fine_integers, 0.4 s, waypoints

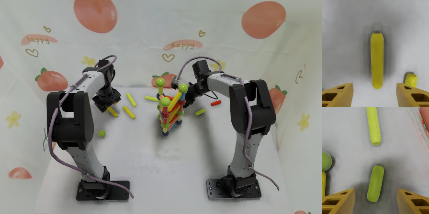R 392 -59 57, 15 61 -78, 92 -37 -11, 45. L 355 259 68, 10 11 -99, 68 -73 -2, 44. Camera -124 20 829, 52 0 -85, -1 -100 -1
39203,-5895,5688,-21743,-14145,-6648,4460,35515,25942,6784,-28539,-11205,-2023,4372

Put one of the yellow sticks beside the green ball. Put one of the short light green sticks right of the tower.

38828,-4090,1688,-21819,-14128,-6184,4444,35321,26344,1984,-28426,-11151,-1639,4365
